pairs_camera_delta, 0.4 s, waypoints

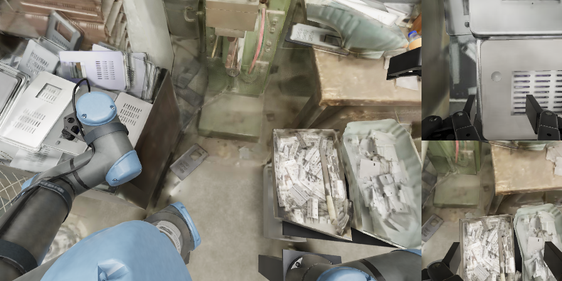R 363 -113 405, 12 -6 99, 99 9 -11, 88. L -331 37 748, -31 34 89, 27 -86 43, 56. Camera 761, -6 -41 -91

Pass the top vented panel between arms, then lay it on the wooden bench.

L: position x=-8 y=+8 z=+19 rotation rx=-0.1 ry=-0.1 rz=-0.3 grip=-1
